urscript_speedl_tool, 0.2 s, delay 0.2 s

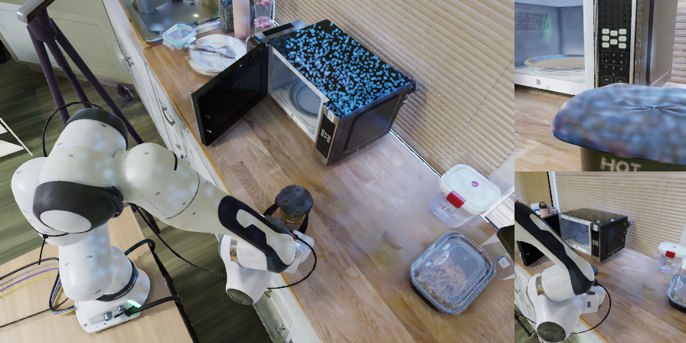R 107 921 501, 44 31 84, 89 0 -46, 82. Camera 983, 0 82 57, 100 0 0

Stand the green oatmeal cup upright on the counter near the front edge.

speedl(in_tool([-0.026, 0.009, -0.005, -0.02, 0.00, 0.00]), a=5)
rq_move(27)
